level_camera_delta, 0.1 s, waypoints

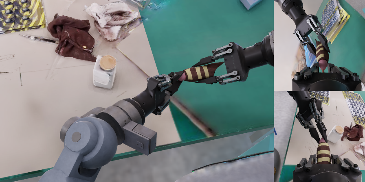R 229 662 403, -68 73 7, -22 -29 93, 38. L 184 660 390, 68 27 68, 10 89 -45, 22. Camera 852, 10 88 46, 99 -12 0

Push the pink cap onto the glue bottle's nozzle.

R502502502500500500462 L500499500500499500514
